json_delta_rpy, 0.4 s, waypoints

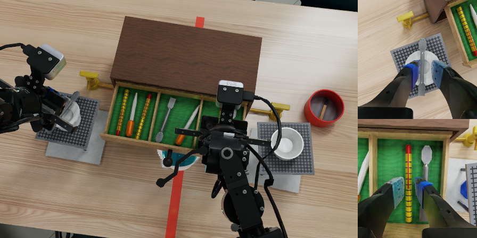R 320 -75 114, 51 1 -86, 1 -100 0, 12. L 305 223 180, 46 -20 -86, -40 -92 0, 14. Camera 66 -31 899, 31 5 -95, 16 -99 0

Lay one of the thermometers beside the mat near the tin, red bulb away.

{"right": {"position": {"x": -2.6, "y": 0.9, "z": -7.4}, "rotation": {"roll": 0.0, "pitch": 0.5, "yaw": -0.5}, "grip": 0.00}, "left": {"position": {"x": 0.0, "y": 0.2, "z": 0.0}, "grip": 0.14}}
